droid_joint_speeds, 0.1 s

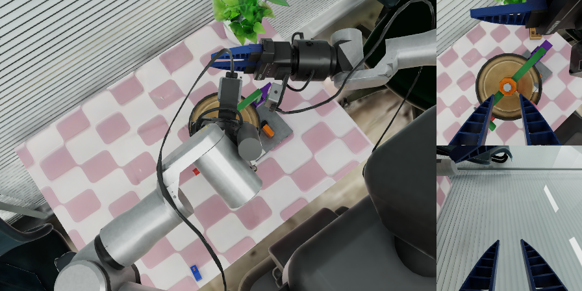R joints -43 -60 65 -100 125 29 3, 472 -23 320, 54 83 9, -6 -7 100, 33. L joints -67 57 -51 -133 61 82 45, 361 38 273, 39 -34 -86, -66 -75 -1, 38. Camera 153 208 1120, 20 -15 -97, -59 -81 0

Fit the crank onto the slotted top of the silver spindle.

[0.00, 0.00, 0.00, 0.00, 0.00, 0.00, 0.00, 0.68, 0.11, 0.26, 0.12, -0.18, 0.15, 0.00, -0.11, 0.77]
